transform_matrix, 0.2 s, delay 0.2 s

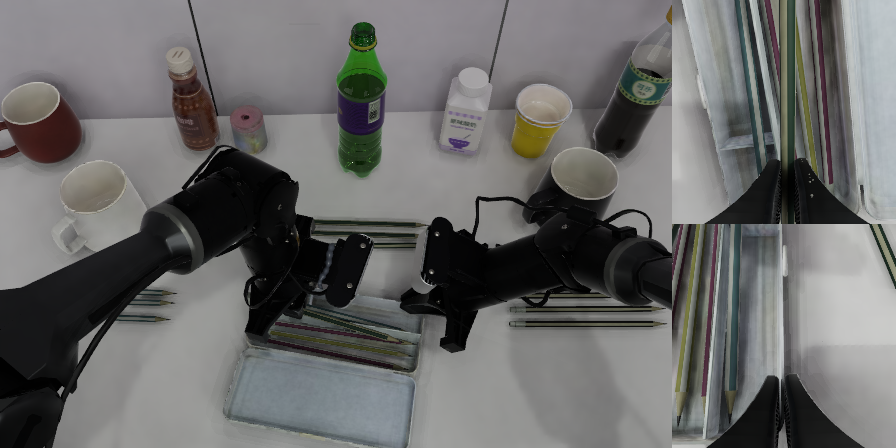R 339 -82 29, 12 65 -75, 98 -19 -1, 2. L 319 56 63, -1 -10 -99, -94 33 -2, 6. Camera 5 1 713, 55 1 -84, 0 -100 -1
right matrix: 0.152 0.981 0.123 0.339 0.738 -0.195 0.646 -0.082 0.657 -0.007 -0.754 0.029; gripper: 0.002
left matrix: -0.332 -0.943 -0.011 0.319 -0.938 0.331 -0.104 0.056 0.101 -0.024 -0.995 0.063; gripper: 0.006

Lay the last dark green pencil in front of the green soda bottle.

right matrix: 0.151 0.981 0.123 0.339 0.738 -0.195 0.646 -0.082 0.657 -0.006 -0.754 0.029; gripper: 0.000
left matrix: -0.337 -0.941 -0.014 0.316 -0.937 0.337 -0.094 0.061 0.093 -0.019 -0.995 0.064; gripper: 0.001
